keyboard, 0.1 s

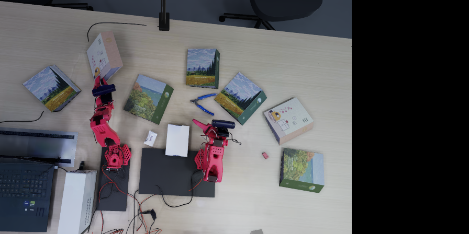R 199 907 119, 7 88 47, 87 18 -46, 115. L -287 877 321, -28 23 93, 75 66 6, 3. Camera 945, 5 98 17, 100 -5 0

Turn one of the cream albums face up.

L> d14 w5 i2 l10 x3
